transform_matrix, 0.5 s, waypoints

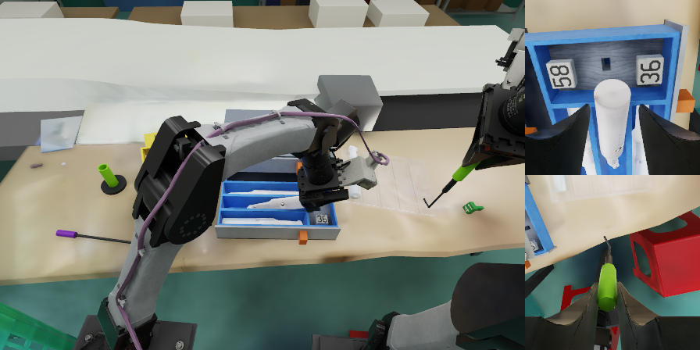R 256 -333 313, 47 -10 -87, -22 -98 0, 17. L 309 -109 90, 1 -35 -94, -100 -1 -1, 47. Camera -69 -6 628, 64 3 -77, 7 -100 2
right matrix: 0.853 -0.218 0.474 0.256 -0.191 -0.976 -0.104 -0.333 0.485 -0.002 -0.874 0.313; gripper: 0.017
left matrix: 0.002 -1.000 0.014 0.309 -0.937 -0.007 -0.348 -0.109 0.348 -0.013 -0.937 0.090; gripper: 0.047

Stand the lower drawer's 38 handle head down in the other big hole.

right gripper: 0.000
left matrix: -0.013 -1.000 0.017 0.310 -0.933 0.006 -0.359 -0.110 0.359 -0.020 -0.933 0.090; gripper: 0.048
